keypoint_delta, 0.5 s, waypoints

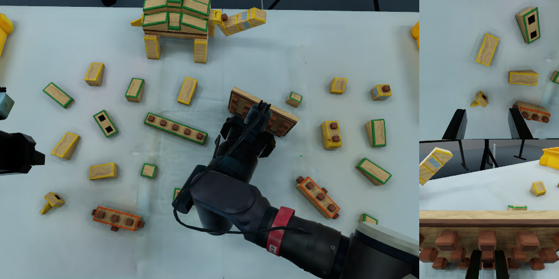R 115 578 219, 44 39 81, 88 0 -48, 13. L -342 477 101, 5 100 7, 100 -6 8, 48. Camera 623, 1 96 29, 100 -1 0

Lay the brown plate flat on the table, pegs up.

R501452501511506492486510503
